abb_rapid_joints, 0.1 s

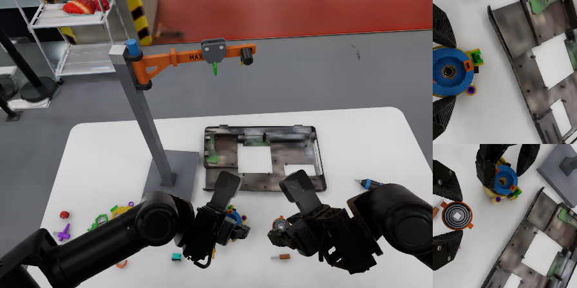R joints -36 -51 41 -123 -110 66 -57, 390 -122 126, 40 26 -88, 54 -84 0, 44. L joints -48 31 -66 -103 101 49 61, 435 5 51, 42 -22 -88, -46 -89 0, 68. Camera 144 -2 845, 56 5 -82, 1 -100 -5
T_ROB_R: MoveAbsJ [-35.6,-50.6,41.0,-123.3,-109.8,65.8,-57.3], vmax, fine, tool0;
T_ROB_R: g_MoveTo 43.5;
T_ROB_L: MoveAbsJ [-48.3,31.3,-66.4,-103.5,101.5,49.4,61.0], vmax, fine, tool0;
T_ROB_L: g_MoveTo 67.7;

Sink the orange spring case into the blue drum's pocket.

T_ROB_R: g_MoveTo 0.0;
T_ROB_L: MoveAbsJ [-47.8,31.3,-66.9,-102.9,100.1,49.0,60.0], vmax, fine, tool0;
T_ROB_L: g_MoveTo 26.9;
